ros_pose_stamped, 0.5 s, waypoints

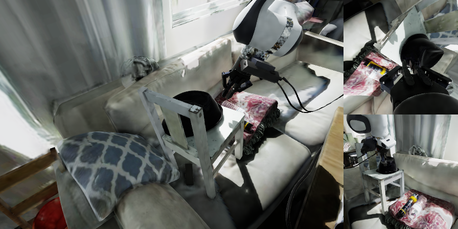R 520 -5 372, 25 30 -92, 71 59 38, 16. Camera 272 573 842, 51 -51 -69, -75 -66 -6
pose: {position: {x: 0.5203, y: -0.0049, z: 0.3715}, orientation: {x: 0.413, y: 0.889, z: 0.192, w: 0.049}}
gripper: {position: 0.0156}

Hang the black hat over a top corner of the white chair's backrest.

pose: {position: {x: 0.5227, y: 0.0077, z: 0.3245}, orientation: {x: 0.422, y: 0.885, z: 0.189, w: 0.056}}
gripper: {position: 0.0161}
